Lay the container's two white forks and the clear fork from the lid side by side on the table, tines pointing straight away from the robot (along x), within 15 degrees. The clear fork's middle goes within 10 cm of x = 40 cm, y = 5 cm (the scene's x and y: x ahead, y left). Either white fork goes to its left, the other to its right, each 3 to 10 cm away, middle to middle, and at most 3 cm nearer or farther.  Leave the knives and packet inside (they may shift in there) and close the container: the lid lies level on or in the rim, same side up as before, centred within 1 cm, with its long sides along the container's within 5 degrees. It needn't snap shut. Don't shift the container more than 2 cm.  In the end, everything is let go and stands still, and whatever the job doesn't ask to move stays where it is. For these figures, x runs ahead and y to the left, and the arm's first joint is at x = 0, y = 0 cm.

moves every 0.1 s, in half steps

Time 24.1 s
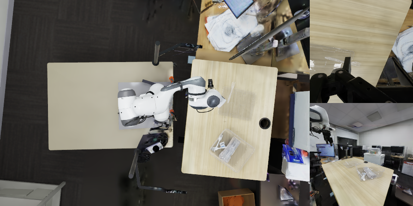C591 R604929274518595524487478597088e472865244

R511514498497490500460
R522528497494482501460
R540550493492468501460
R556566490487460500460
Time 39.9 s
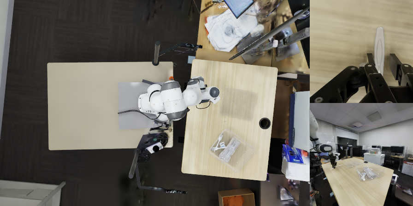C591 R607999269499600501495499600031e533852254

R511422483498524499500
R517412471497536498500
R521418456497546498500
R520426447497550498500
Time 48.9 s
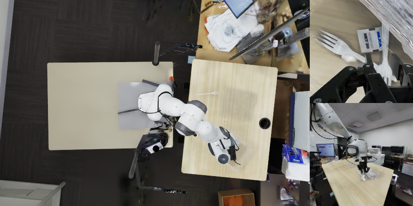C591 R638999163520598504512502401032e561866229

R507536485
R508534486
R508532486
R508532486
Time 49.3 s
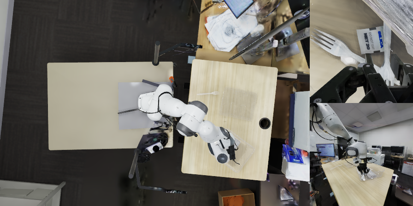C591 R638999163520598504512502401032e563868228

R507528485
R507524485
R507524485
R505524486
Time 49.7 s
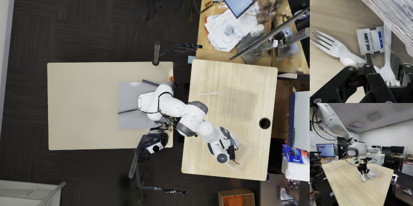C591 R639999163521598504512501401032e563868228

R505526486
R504524488497500500492
R504524488499500502492
R503526490499500502490
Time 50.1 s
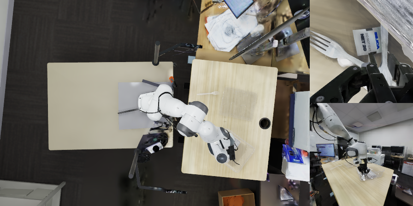C591 R639999162522598502512500401024e563868228

R502526497
R502526497500500503492
R501528498
R501528498500500503493
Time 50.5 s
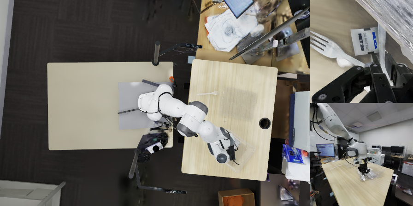C591 R639999162522598502511499401016e563868228

R503528500
R503528500500500503484
R500530500500500503488
R500528500500500503489
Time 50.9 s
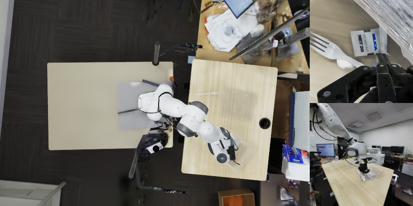C591 R640999162522597502512499401001e563868228

R497530498
R497528498
R497528498
R497528498
R497528498
R497528498
R497528498
R497528498
R497528498
R497528498
R497528498
R497528498
R497528498
R497528498
R497528498
R497528498
R500508497
R500486497
R499462492501500508532
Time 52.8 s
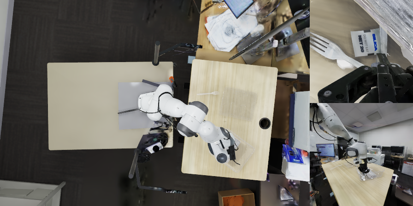C591 R640999162522597502512499401002e563868228

R498438486500500513532
R497442488500502510529
R498456493501502508521
R496476499501502506512
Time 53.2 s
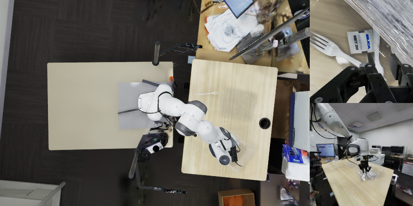C591 R640997160521598502513499401031e561866229

R494490501502502507500
R494494501500502507500
R494494501500502507500
R497494500
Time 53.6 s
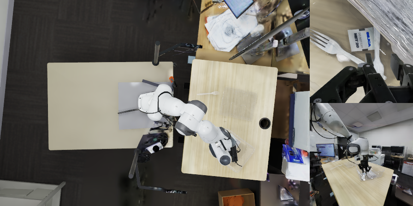C591 R639997160518598502512500401032e561866230

R500494500
R500496500
hold
hold
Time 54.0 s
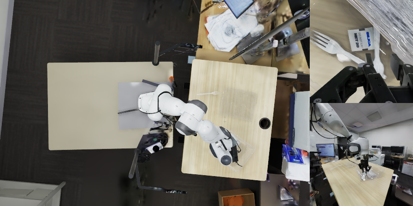C591 R639996160517598502512500401032e561866230

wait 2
R502514501501498496491
R503528500502496494491
R503528500502496494494
R504538498500496493500
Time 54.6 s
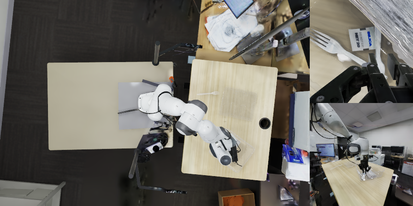C591 R639997161518598503512501401023e562866230

R505540496500496493500
R506538495499496492500
R507536490499498492500
R507534490498498493500
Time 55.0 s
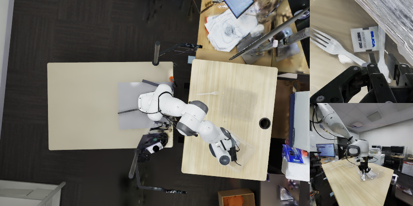C591 R639999161518598504513502401023e563868229

R507530490498498493500
R508532489498498493500
R510532490496498492500
R510530487496500492500
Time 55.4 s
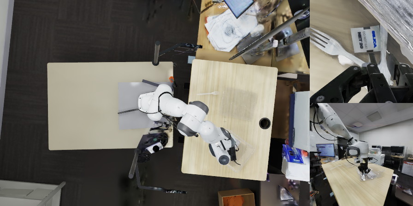C591 R639999162518598504514502401023e564869228

R510526487496500495500
R508522489496500495500
R508518489496498495500
R508518489496498495500
R508518489496498495500
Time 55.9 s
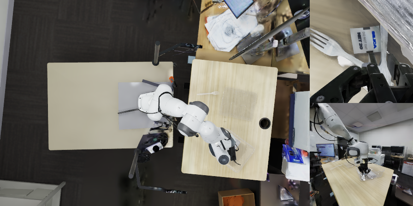C591 R639999161519598504514501401023e564869228

R508518489496498495500
R506518489
R503518492
R501518496
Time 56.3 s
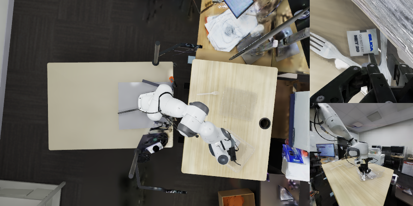C591 R640999160521598503515500401023e564869227

R500516497
R498516499
R498516499
R497504498
R498490496
R500490493
R500492490
R500498490
R499506492
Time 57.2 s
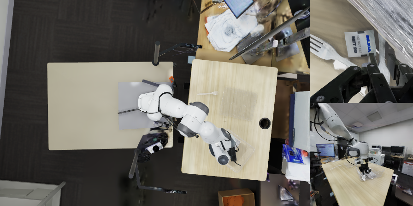C591 R641999160521598503514500401023e565870227

R498504493
R498508496
R501508496
R501508496
